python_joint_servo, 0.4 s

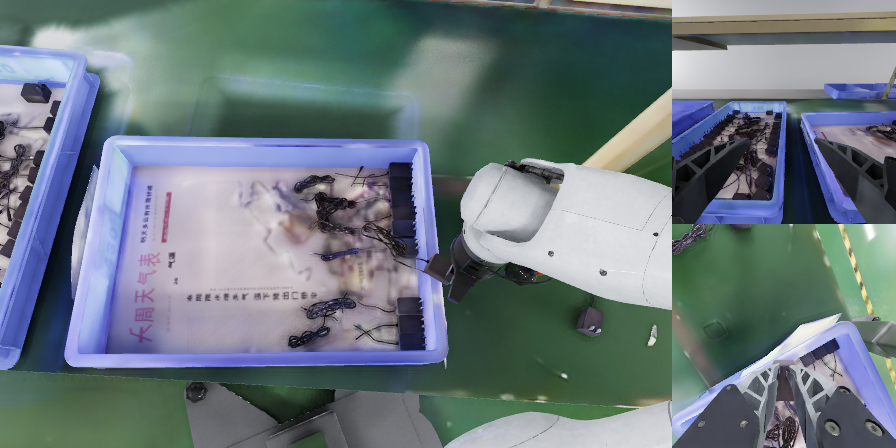R joints -92 47 68 -133 -86 -45 -20, 239 -340 169, -4 -4 -100, -62 78 0, 15. L joints 104 -70 -149 -118 -11 38 -73, 360 410 262, 90 -35 -25, -36 -93 -2, 79. Camera 145 -59 868, 31 -17 -93, -35 -93 5
right.servo_j([-1.602, 0.829, 1.190, -2.321, -1.501, -0.794, -0.347])
right.gripper.move(0.015)
left.servo_j([1.813, -1.227, -2.598, -2.061, -0.187, 0.659, -1.279])
left.gripper.move(0.079)

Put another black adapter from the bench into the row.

right.servo_j([-1.964, 0.936, 1.515, -2.185, -1.799, -0.593, -0.529])
right.gripper.move(0.008)
